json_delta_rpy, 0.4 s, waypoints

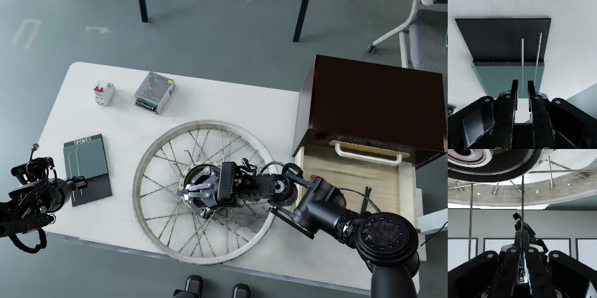R 325 133 161, -6 87 -49, -100 -7 0, 2. L 320 468 76, 46 23 -86, -45 89 -1, 16. Camera 155 -5 950, 36 7 -93, 18 -98 0

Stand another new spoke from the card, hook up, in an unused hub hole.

{"right": {"position": {"x": -0.1, "y": -0.6, "z": 1.1}, "rotation": {"roll": -0.5, "pitch": 0.1, "yaw": 0.0}, "grip": 0.00}, "left": {"position": {"x": -0.1, "y": 0.1, "z": -0.1}, "rotation": {"roll": -0.1, "pitch": -0.1, "yaw": -0.1}}}
